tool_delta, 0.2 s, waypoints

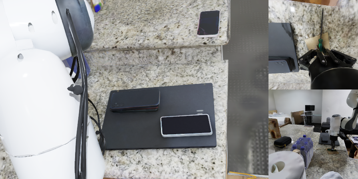R -406 765 656, 0 100 0, -99 0 14, 18. Camera 789, -17 69 70, 97 24 0

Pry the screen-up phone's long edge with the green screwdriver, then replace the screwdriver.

R496486455500499500482
